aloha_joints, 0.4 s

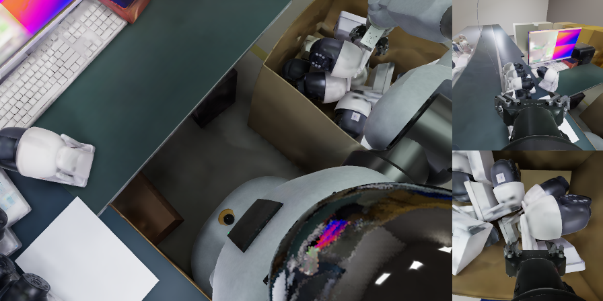R joints -76 26 -8 54 -34 16 -32, 137 -689 -175, -4 -14 -99, 99 12 -5, 78. L joints 141 -54 -112 -122 -52 34 52, 299 462 353, 76 -31 -57, -38 -93 0, 102. Camera 113 25 1047, 12 -14 -98, -76 -65 0
[2.468, -0.939, -1.961, -2.128, -0.902, 0.591, 0.909, 1.00, -1.321, 0.450, -0.133, 0.946, -0.596, 0.273, -0.561, 0.76]

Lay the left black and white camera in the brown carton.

[2.468, -0.939, -1.961, -2.128, -0.902, 0.591, 0.909, 1.00, -1.367, 0.396, -0.120, 1.025, -0.554, 0.242, -0.573, 0.76]
